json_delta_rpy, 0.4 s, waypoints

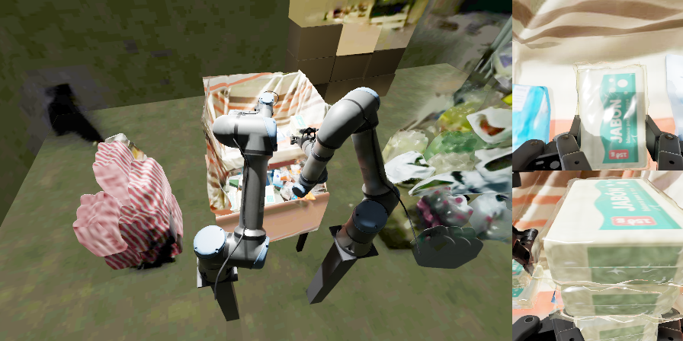R 599 -208 150, 94 1 -33, 0 -100 0, 58. L 751 -30 68, 29 1 -96, 4 -100 0, 56. Camera -386 208 1004, 66 -12 -74, -17 -99 0

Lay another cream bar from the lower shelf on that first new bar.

{"right": {"position": {"x": 0.0, "y": 0.0, "z": 0.2}, "grip": 0.40}, "left": {"position": {"x": -0.9, "y": 0.0, "z": -12.8}, "rotation": {"roll": 0.0, "pitch": 0.6, "yaw": 0.0}, "grip": 0.77}}
